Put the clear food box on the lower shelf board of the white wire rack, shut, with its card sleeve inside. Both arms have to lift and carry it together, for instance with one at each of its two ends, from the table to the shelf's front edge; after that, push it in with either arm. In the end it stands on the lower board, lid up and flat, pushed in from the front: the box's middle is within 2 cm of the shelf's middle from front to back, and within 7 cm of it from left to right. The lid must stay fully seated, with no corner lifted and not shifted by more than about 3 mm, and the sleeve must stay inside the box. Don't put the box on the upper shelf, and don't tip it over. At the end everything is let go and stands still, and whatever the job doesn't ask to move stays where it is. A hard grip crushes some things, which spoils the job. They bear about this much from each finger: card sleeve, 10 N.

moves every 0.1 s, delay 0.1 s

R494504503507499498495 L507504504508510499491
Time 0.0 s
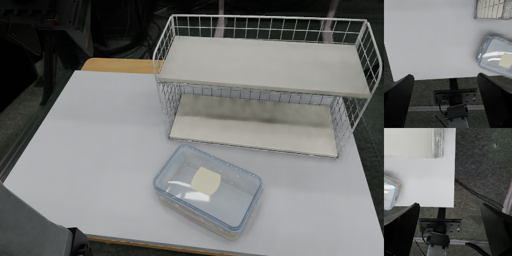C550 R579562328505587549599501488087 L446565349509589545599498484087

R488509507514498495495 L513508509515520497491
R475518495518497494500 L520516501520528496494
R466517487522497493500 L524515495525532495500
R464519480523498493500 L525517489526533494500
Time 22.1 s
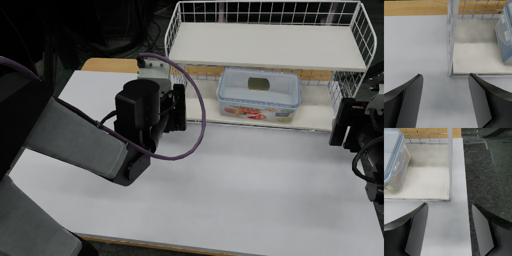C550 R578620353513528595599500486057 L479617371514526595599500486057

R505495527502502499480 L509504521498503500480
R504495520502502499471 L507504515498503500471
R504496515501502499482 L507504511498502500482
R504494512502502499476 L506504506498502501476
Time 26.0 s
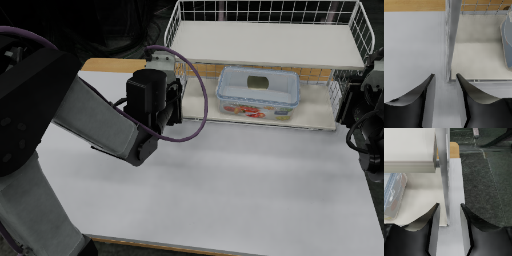C550 R580617365515524596599500485028 L480623377514534593599499485028

R498509498497499501472 L506480514508502500472
R498510496496499501472 L506480513508502500472
R498510496496499501486 L505481513507502500486
R500510496496500501500 L502481513507500500500
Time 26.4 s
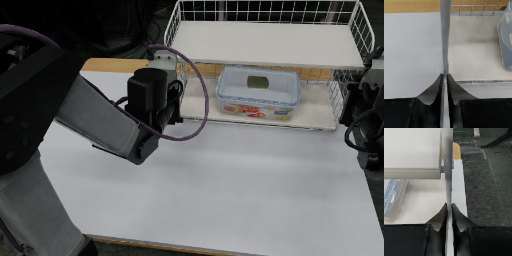C550 R580617366515524596599500485004 L481623377516534593599499483004

R499510496496500501500 L502481512507500500500
R499510496496500501500 L502481512507500499500
R499510496496500501497 L502482510507499499497
R499510496496500501497 L502482509507499498497
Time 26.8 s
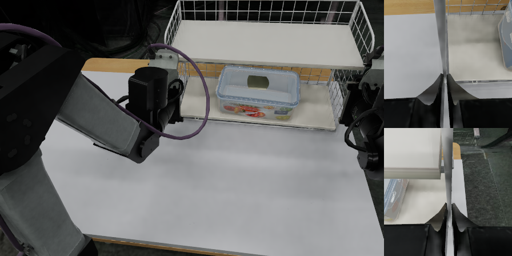C550 R580617366515524596599500485004 L482623378516534593598501482004

R499509496496500501497 L501482508507499498497
R499509496496500501497 L501483508506499498497
R499509496497500501497 L502483507506499498497
R499509496497500501497 L502483507506499498497
R499509496497500501497 L501484507506499498497
R499509496497500501497 L501484507506499498497
R499509496497500500497 L501485506506499498497
R500509496497500500497 L501486506505499498497
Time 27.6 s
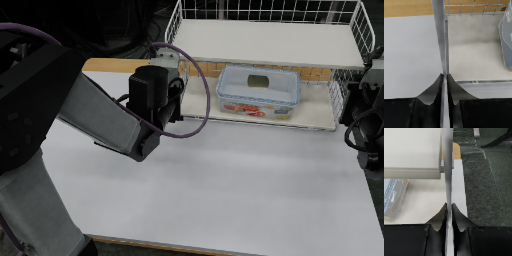C550 R580617366515524596599500485004 L482622379516533593598502482004

R499509496497500500497 L501487505505499498497
R499508496497500500497 L501487505505499498497
R500508496497499500497 L501488504505499497497
R499509496497499500497 L501489504504499497497
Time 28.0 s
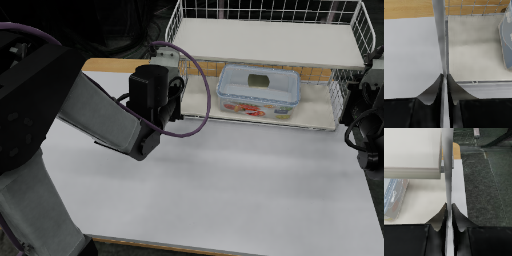C550 R580617366515524596599500484004 L482622379516533593598502482004

R499508494497499500497 L500489501505499497497
R498508491497499500497 L499488499505499497497
R497508487497499500497 L498489494505499497497
R496508482497499500497 L497489489505499497497
R495508476497499500497 L495489483504498497497
R494507473497499499496 L494490477504498498497
R494507473496499499496 L493492475503498498497
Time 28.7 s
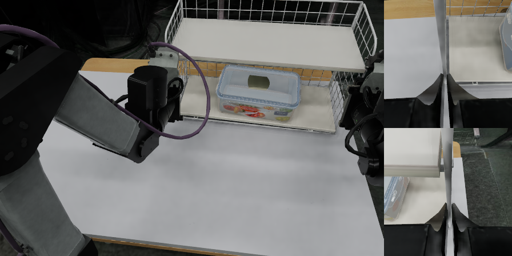C550 R579617362515523596599502484005 L481621377516532594598502483004

R494508473496499499496 L493494475503499497497
R494508474496499498496 L493496474502499497497
R494508473496499498496 L493497473502499497497
R494508473496498498496 L493497473502499497497
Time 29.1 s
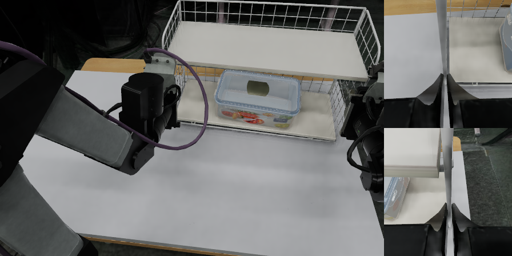C550 R577617356515523596599503484005 L479620371516531594598503483004

R494508473496498498496 L493498473502499497497
R494508475496498497496 L493499475501499497497
R494508477496498497496 L494500476501499497497
R495507480496498497496 L495500479501499497497
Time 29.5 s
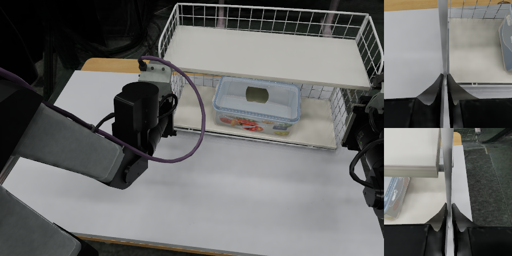C550 R576616350515523596599504484005 L478619366516530594598503483004

R496506483497498496496 L496501481501499497497
R497506487497498496496 L497502485
R498506490497498496496 L498503488500499497497
R498506492497498496496 L498503490500499497497
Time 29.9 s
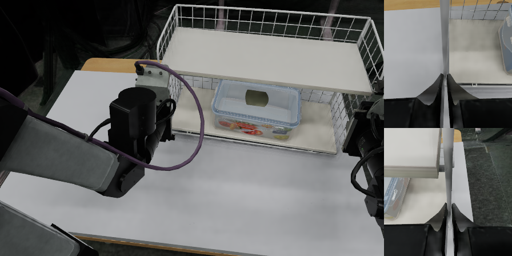C550 R575617348515523596599504484005 L478618363515529595598503483004

R498506492497498496496 L498503490500499497497
R498506492497498496496 L497503490499499497497
R498506492497498496496 L497503490500499497497
R498506493497498496496 L498503492500499497497
R499506494497498496496 L499503495
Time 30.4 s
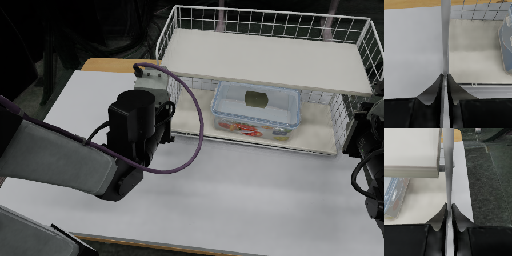C550 R575617347514523596599503484005 L477619361515529595599503483004

R499506495497499497496 L500501498
R500506496497499498496
R500506496497500498496 L501496501
R500506497497500498496 L501496502
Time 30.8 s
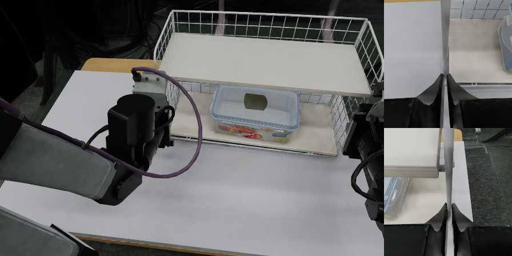C550 R575616347514523596599502485005 L477620360515530594599501484004

R500506497497500498496 L501496502
R501505497497500498496 L501499502
R500504497497500499497 L501502502
R500503497497499499496 L501505502
R501502497 L501508503
R501501498 L502510504
